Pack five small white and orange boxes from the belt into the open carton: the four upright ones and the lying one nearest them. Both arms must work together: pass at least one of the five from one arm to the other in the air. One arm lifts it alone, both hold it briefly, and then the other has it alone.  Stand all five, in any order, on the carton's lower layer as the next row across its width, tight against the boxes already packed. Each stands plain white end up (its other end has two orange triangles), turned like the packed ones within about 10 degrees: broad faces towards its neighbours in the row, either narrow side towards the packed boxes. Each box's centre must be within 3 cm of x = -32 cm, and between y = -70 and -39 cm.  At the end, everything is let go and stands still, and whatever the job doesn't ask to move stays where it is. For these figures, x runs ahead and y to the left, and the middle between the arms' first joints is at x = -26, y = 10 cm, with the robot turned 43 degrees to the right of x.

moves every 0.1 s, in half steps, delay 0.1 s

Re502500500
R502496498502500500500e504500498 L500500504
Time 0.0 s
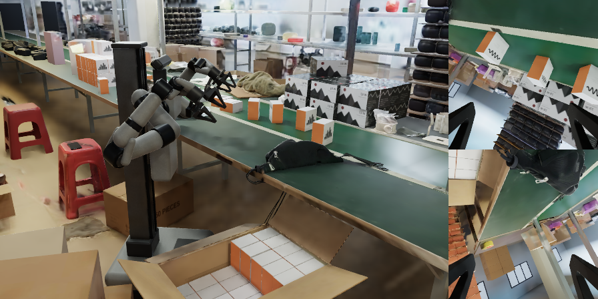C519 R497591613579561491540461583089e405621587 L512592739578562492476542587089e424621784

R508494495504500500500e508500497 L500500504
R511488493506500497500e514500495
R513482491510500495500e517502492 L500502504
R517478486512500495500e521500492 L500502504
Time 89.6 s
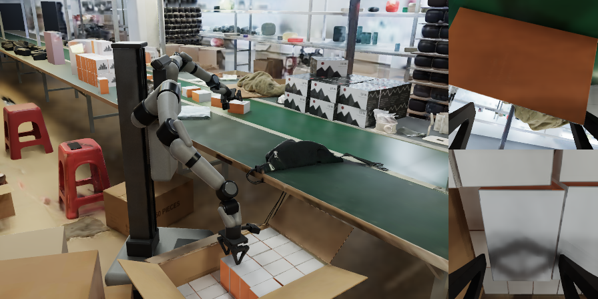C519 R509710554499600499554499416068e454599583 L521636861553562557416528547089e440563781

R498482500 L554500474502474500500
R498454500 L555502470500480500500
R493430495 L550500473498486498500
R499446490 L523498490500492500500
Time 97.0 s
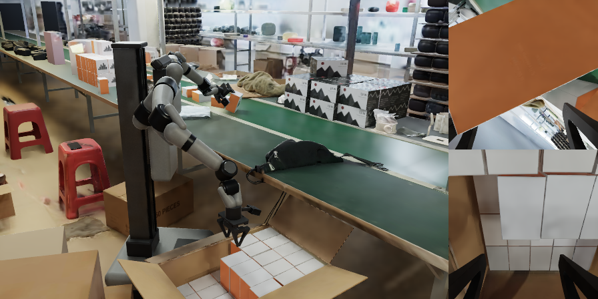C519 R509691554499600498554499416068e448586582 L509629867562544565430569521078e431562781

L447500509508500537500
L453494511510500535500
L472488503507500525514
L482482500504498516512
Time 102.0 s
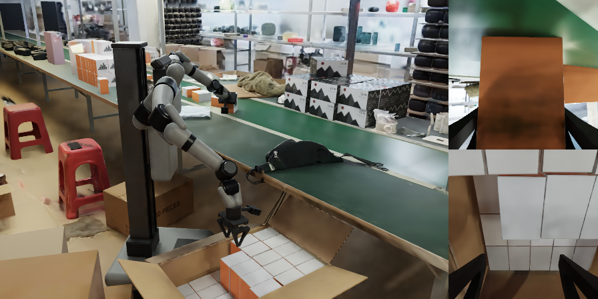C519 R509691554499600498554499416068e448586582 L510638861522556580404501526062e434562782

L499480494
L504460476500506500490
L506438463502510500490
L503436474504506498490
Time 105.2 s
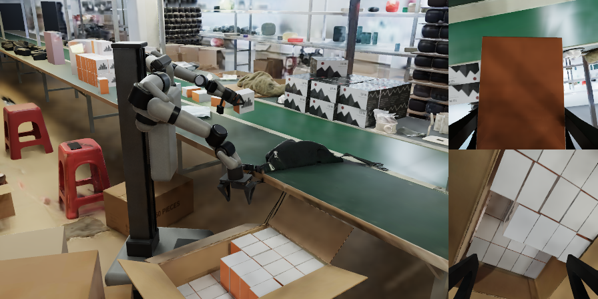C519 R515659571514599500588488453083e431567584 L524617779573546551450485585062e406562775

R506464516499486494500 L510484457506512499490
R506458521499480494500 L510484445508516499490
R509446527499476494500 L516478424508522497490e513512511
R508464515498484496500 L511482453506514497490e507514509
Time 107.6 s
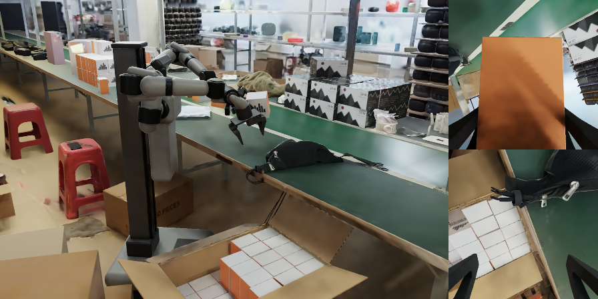C519 R528611606532593516589465528083e423557588 L537606710591543499517466592062e436551773

R514472537500486498500 L509482451504514496490
R519464548498480496500 L514480438504516498490
R524450562499476492500 L516482424506520497490
R514470541499486494500 L509488447504514498490
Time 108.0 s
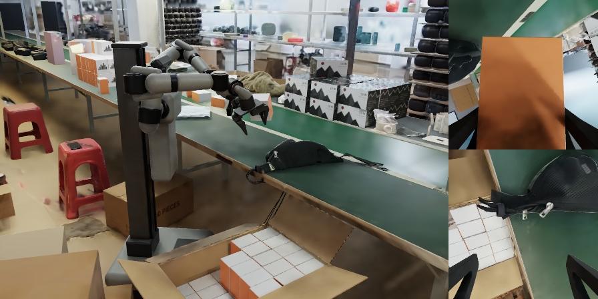C519 R531604614532593520584462539083e427557588 L538604698590543490527463589062e443547768

R514474537500486496500 L507494455504512502490
R519466548500480496500 L512490442506516501490
R525454564499476494500 L514482422506522497490
R516472543500486496500 L505494449504514500490e523484470
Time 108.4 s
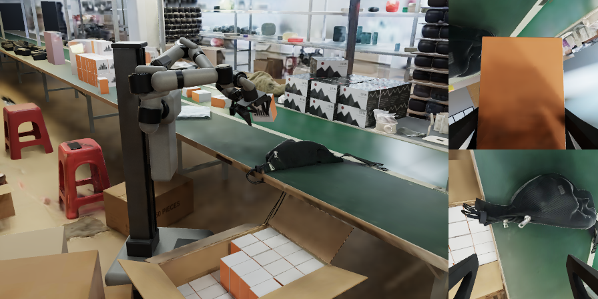C519 R535597623533591523577460549083e431556588 L540602687588544482537460584062e450544763

R516474541500486496500 L507494453504512500490e523486470
R519466548500482496500 L512482438504514498490
R522456560499478494500 L513480426504518498490
R514474543500484496500 L505490447504514500490
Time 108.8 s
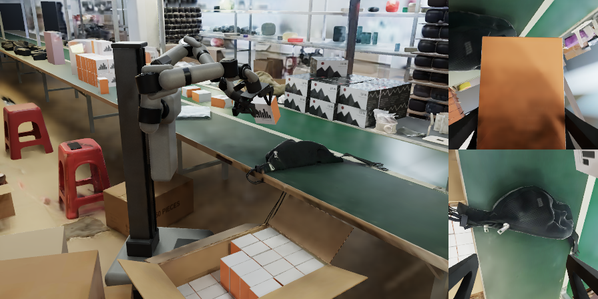C519 R538591632533590527570457557083e438556589 L542601676586545474545458579062e456542757

R511478533500488496500 L506496463504510500490
R511476533500488496500 L508494463502508500490
R514474535500488496500 L510486461502508498490
R511480529500490498500 L504490463502508500490
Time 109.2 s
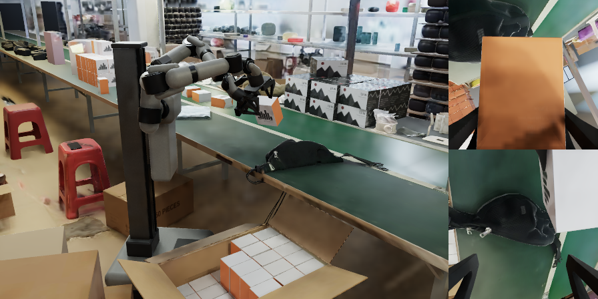C519 R541586639534590529563455563083e443556590 L543600667583546469551457574062e461541753

R508484523500492498500 L503492474502506500490
R506486518500492498500 L504492481
R503490514 L504492483500504498490
R505490512500496500500 L504492483500504498490
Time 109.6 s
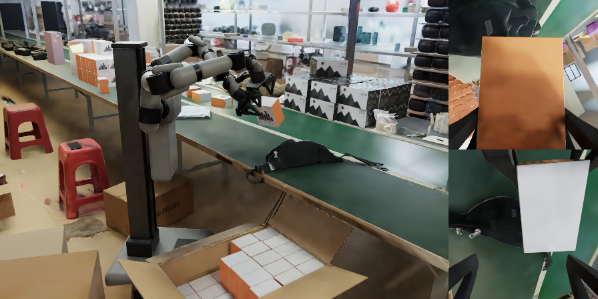C519 R542584643533589531560455566083e446557591 L544600663582546467554456572062e463541750

R503490514 L505490485500504498490
R503488514500496498500 L504490483
R503490512500494498500 L504490483502504498490
R505490508 L505492487
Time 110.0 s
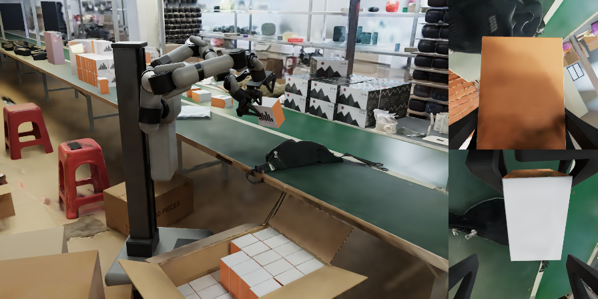C519 R543582645533589531558455568083e448557591 L544600660581547465556456570062e465541749

R502496504 L503492492
L504492496
L504490498
L504490498
L504490498
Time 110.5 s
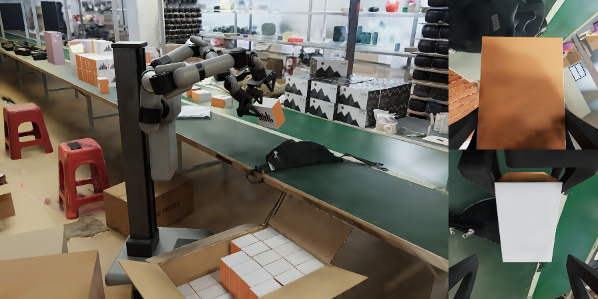C519 R543582645533589532557454568083e449557592 L544600659581547464557456570062e465541748

L502492498
L502496500
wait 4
R504504504
R507508505
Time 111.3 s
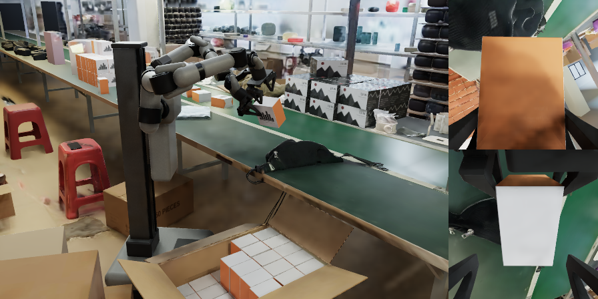C519 R543581646533589532557454569083e449557592 L545599659581547464556455570062e465541748

R513518511
R520528514
R520534514
R517536512
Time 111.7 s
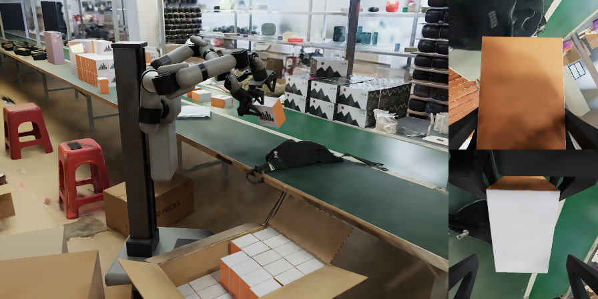C519 R545583648533589531555455570083e451557592 L545599659581547464556455570062e465541748

R513532509
R509524507
R506514503502502500460
R504508500502502500460
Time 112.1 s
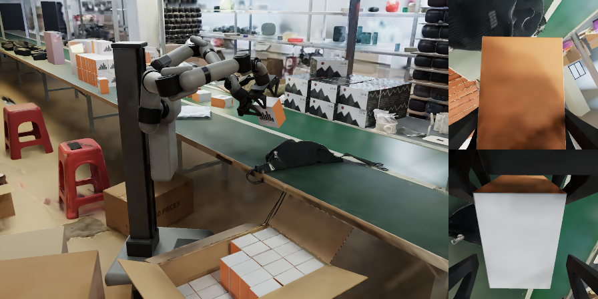C519 R548588649533589531556455569076e453559593 L545599659581546464556455570062e465541748

R502506500502500500460
R502506502502500500460 L496502498
R502506500502502500460
R502506500502502500460
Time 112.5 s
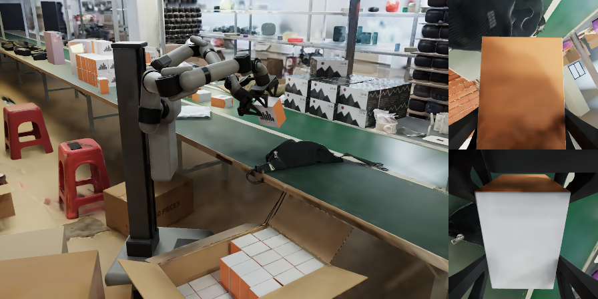C519 R548588649534589531556455569062e453559593 L545599659581546465556455570062e465541748

R502506502
hold
L498500498498500500514
L498498496498500500514
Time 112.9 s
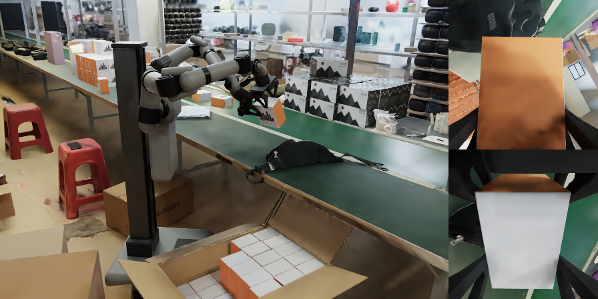C519 R548589649534589531556454569062e453559593 L545599659581547465556455569062e466541748

L498498496498502500513
R498496498 L502502504
R498494498 L502504504
hold
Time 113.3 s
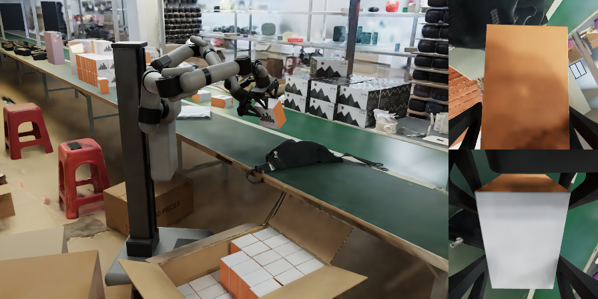C519 R548590649533589532557454568062e454559592 L544599658581546463557456569074e465541748

hold
R509498489 L491502511502500500516
R520496480500502502490 L480502518500500500516
R522492458500512502490 L474496543500498500509
R516492440500518504490 L477490567
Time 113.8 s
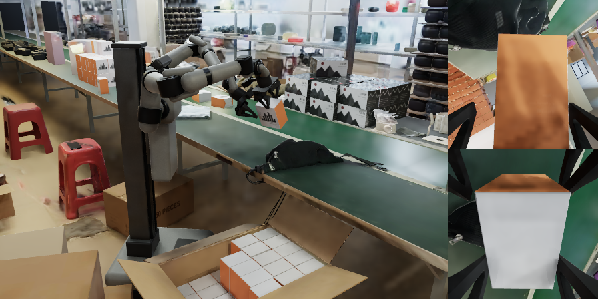C519 R550589647533589532558454568062e454560593 L541599660580547463558456569088e463541750

R508492443500516504490 L482486564
R489494435503522506490 L492484563
R466498439503526508490 L501484566
R458504438501528508490 L505482572
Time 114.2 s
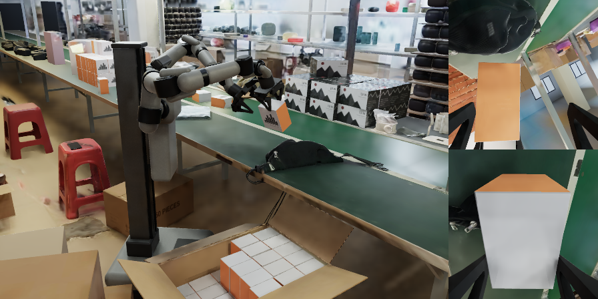C519 R550589636534590528568456559062e451559591 L538596671581546462557456569088e453541758

R456502440501526506490 L503486552
R456496438501526506490 L499492534
R458494440501526506490 L499498526
R458494442501526506490 L498502516
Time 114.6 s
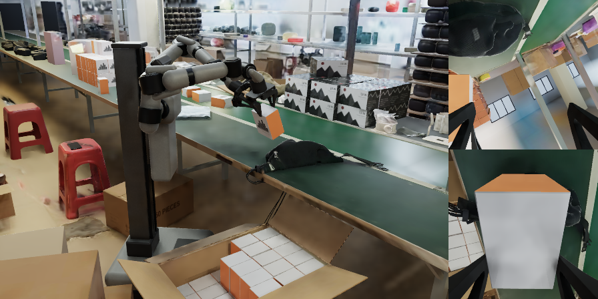C519 R541591624533592523580460544062e439557589 L539593680581545463557456570088e447542762

R456500442501528508490 L501504510
R458500442501526508490 L498504504
R458504444501526506490 L498504504
R454510442501528506490 L499506506
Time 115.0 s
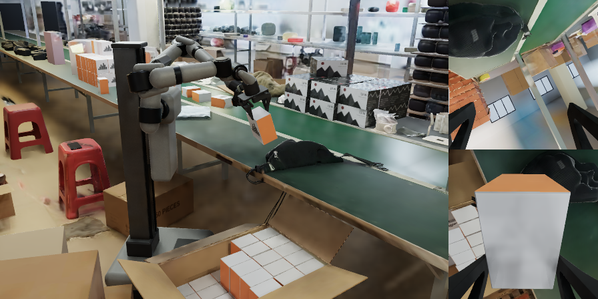C519 R533593613532593517589465528062e429555589 L539593681581545463557456570088e446542763

R459510450501526506490 L498506504
R463512450503526506490 L498504504
R459522452503528508490
R463524455501526508490
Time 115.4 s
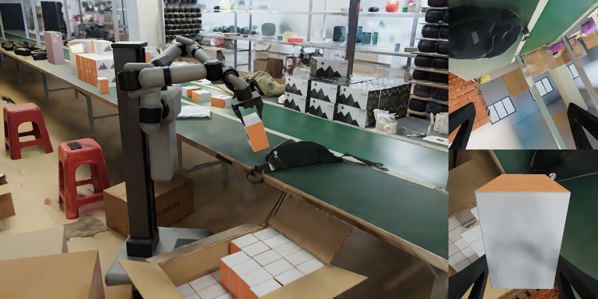C519 R525597603529595512595469510062e420555589 L539593682581546463557456569088e446542763

R468528459501524506490
R466536459501526508490
R468532461501526506490
R474540464501526506490
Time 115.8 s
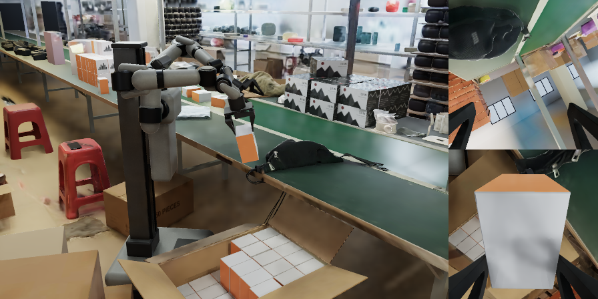C519 R518605595524597509597477492062e415555590 L539593682581546464557456569088e446542763

R476548466501526506490
R477550468501524506490
R477556470501524506490
R481560474501526506490
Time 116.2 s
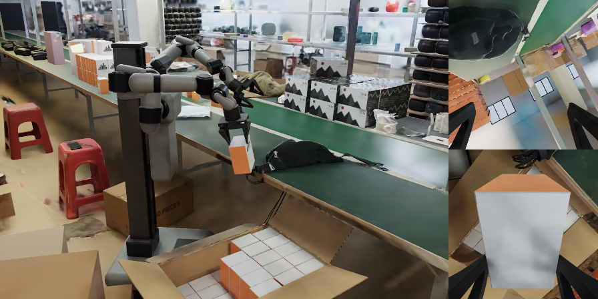C519 R513614589521598505595481475062e413556590 L539593682581546464557456569088e446542763

R479566474501526506490
R482566478501524506490
R480566478501524508490
R482566480503524508490
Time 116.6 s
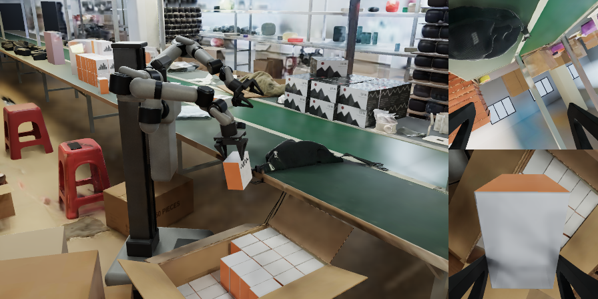C519 R509627583517599501589485458062e414557589 L539593682581546464557456569088e446542763

R489540487502516504490
R491542489500514504490
R486556481501522506490
R484564478501526508490
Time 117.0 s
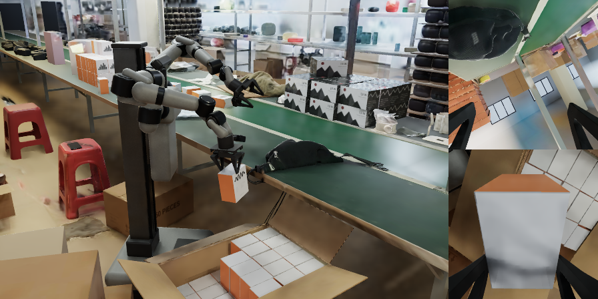C519 R506637581513599500583489446062e416559588 L539593682581546464557456569088e446542763

R487546487503516506490
R489544487502514504490
R488554481500520504490
R483564474499526508490
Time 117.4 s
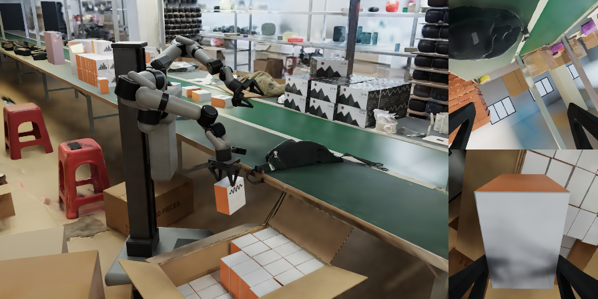C519 R502648578509600500575493435062e420561587 L539593682581546464557456569088e446542763

R487546487501516506490
R491546487502512504490
R488558481502516504490
R485568475501520506490
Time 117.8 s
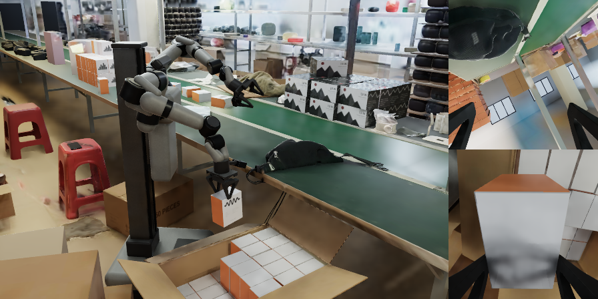C519 R499659574505600500567497425062e425564585 L539593682581546464557456569088e446542763

R491550489501514506490
R497542490500510504490 Le495494492
R501538488500508500490 Le495494492
R503534486500506500490 L504494498
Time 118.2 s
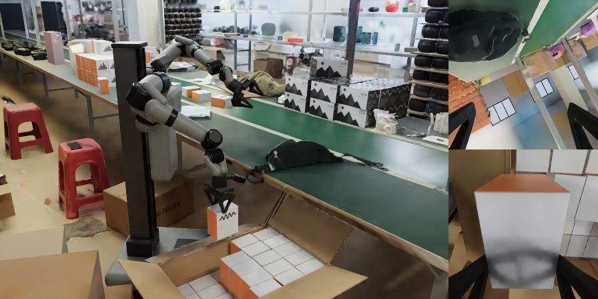C519 R496670572500600500559500419062e430568584 L538594683581547464556455569088e445542763

R499532490500506500490 L503496494
R503526494 L502498496
R505518493500504500490
R508508495
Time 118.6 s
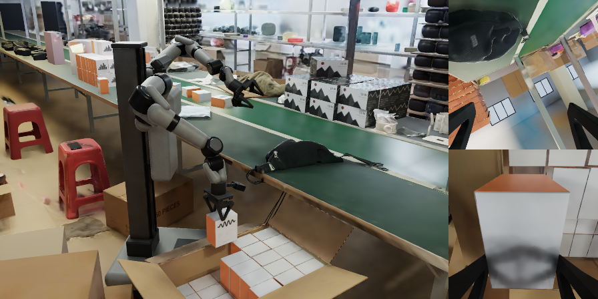C519 R495676570499600500556501417062e433570583 L539594683581546464556455569088e445542762

R508506495
R506508495
R503512494
R506512495500504498490
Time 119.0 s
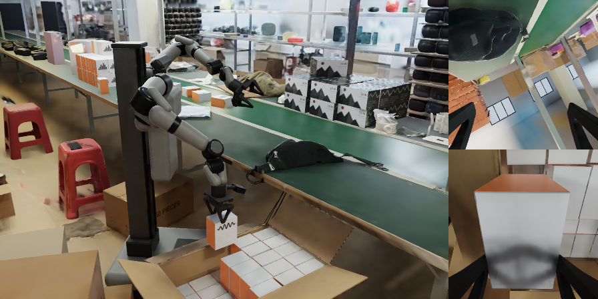C519 R495678569499600500555501417062e434571582 L539594683581546464556455570088e445542762

R506512495
R508506495
R508500495
R508496497
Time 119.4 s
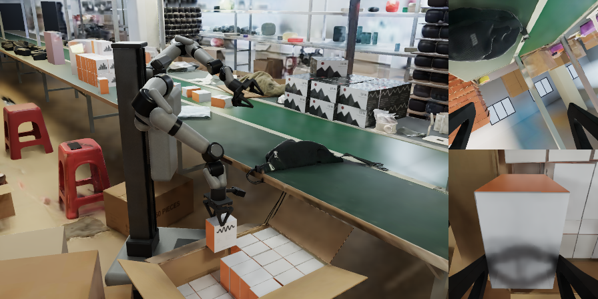C519 R495680569498600500554501416062e435572582 L539594683581546464556455570088e445542762

R508496497
R508496497
R506498497
hold
hold
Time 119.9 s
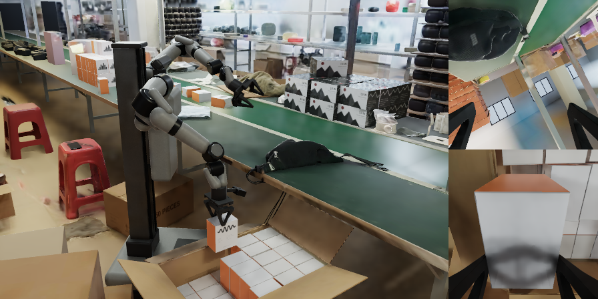C519 R496680568499600500554500416062e435573582 L539594683581546464556455570088e445542762

hold
R504510500
R506522499498500502490
R502540504
R501552506
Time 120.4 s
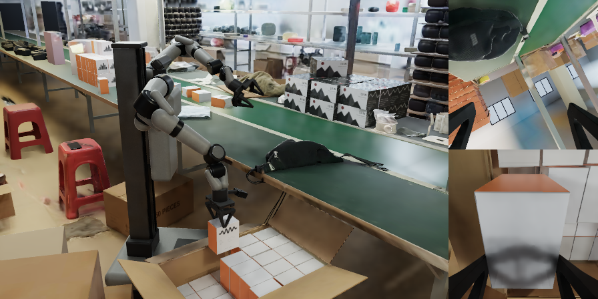C519 R497682568499600499554500416062e437574582 L539594683581546464556455570088e445542762

R496558504
R496556504
R499556506
R498556504
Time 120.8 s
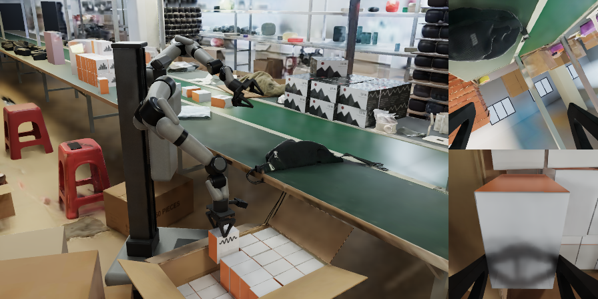C519 R497693568499600499554500416062e442581581 L539594683581546464556455570088e445542762

R498556504
R496556504
R501548506
R500540504
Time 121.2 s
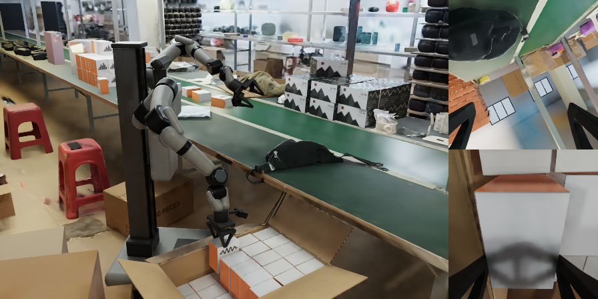C519 R497703569499600499554500416062e446588581 L539594683581546464556455570088e445542762

R502532504
R502530502
R502526500
R502524502
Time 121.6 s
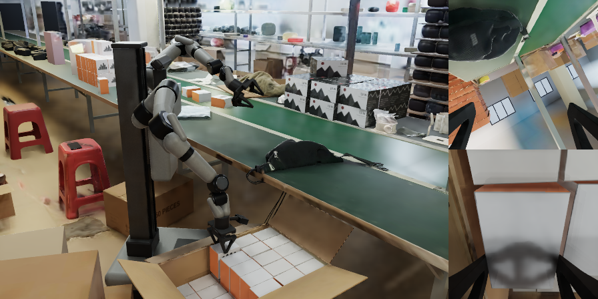C519 R498710569498600500553501415062e448592582 L539594683581546464556455570088e445542762

R500514502498498500514
R498506500498498500507
R498502500498498500506
hold
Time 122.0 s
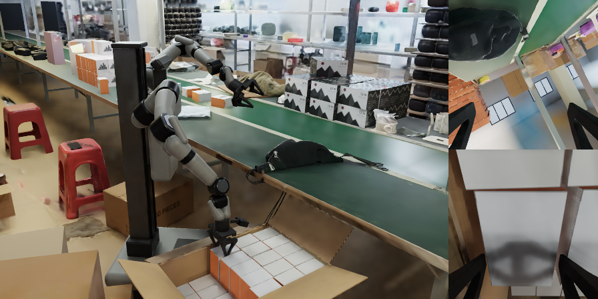C519 R499712569499600499553500415068e449594582 L539594683581546464556455570088e445542762

R496488500
R496474500
R498442500
R497414488
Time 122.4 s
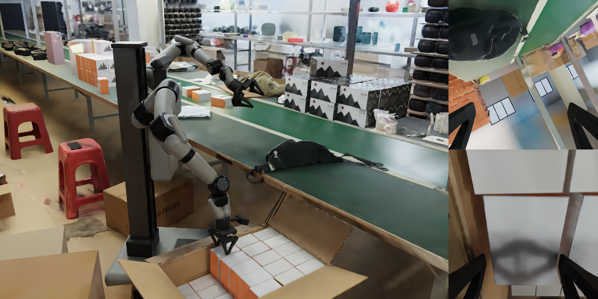C519 R499709570499600499555499416068e448592582 L539594683581546464556455570088e445542762

R502394478
R502386476
R501390474
R501396472
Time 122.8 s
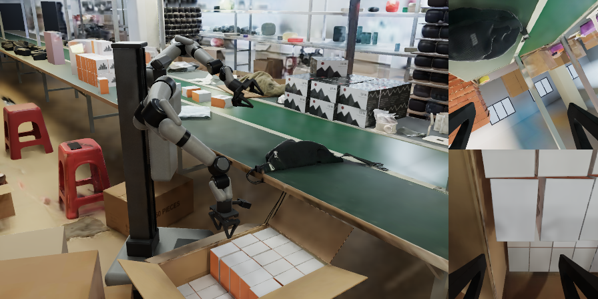C519 R501689566500600498554499416068e442580581 L539594683581546464556455570088e445542762

R498428480
R495456488
R492482499
R490496503
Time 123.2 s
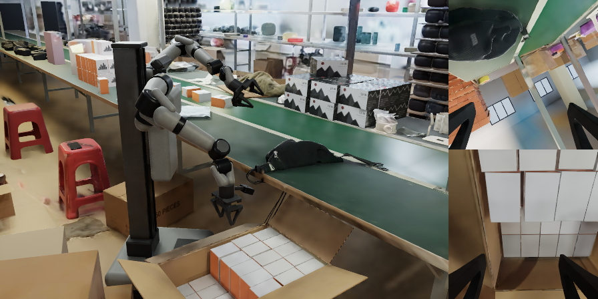C519 R503675562501600497554497416068e438573582 L539594683581546464556455570088e445542762

R490502503
R488504503
R488504503
R490502503
R492502501
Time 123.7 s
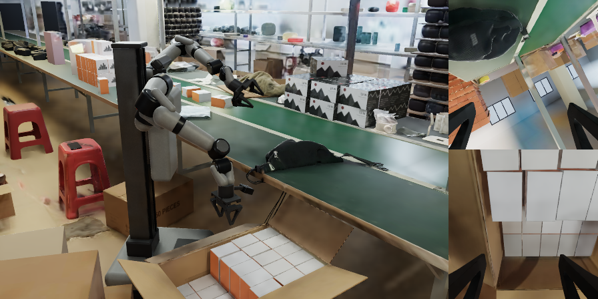C519 R502675563500600498554498416068e437573582 L539594683581546464556455570088e445542762

R494502501
R496502500
hold
hold
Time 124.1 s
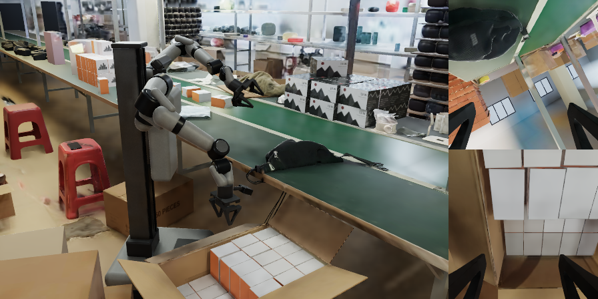C519 R501675563499600498554499416068e437573582 L539594683581546464556455570088e445542762

hold
hold
hold
hold
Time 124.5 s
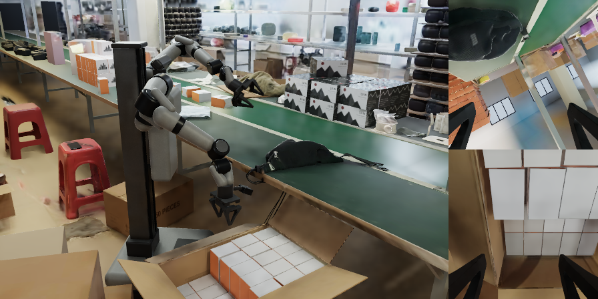C519 R501675563499600498554499416068e437573582 L539594683581546464556455570088e445542762

hold
hold
hold
hold
